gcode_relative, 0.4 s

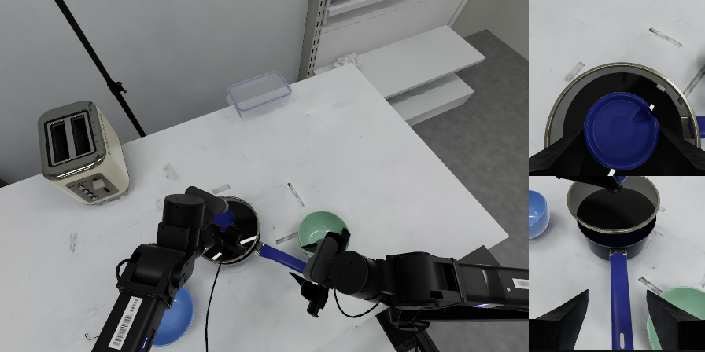R 191 -109 150, 59 41 -70, 57 -82 -1, 59. L 342 7 156, 37 -48 -79, -80 -60 -1, 52. Camera 118 16 763, 42 -21 -88, -45 -90 0

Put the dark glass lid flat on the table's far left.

T1 G91 G1 X0.0 Y0.6 Z0.1 A0.1 B0.2 C0.3 S59.6
T2 G91 G1 X0.7 Y-0.4 Z0.8 A-0.1 B0.3 C-0.1 S11.3
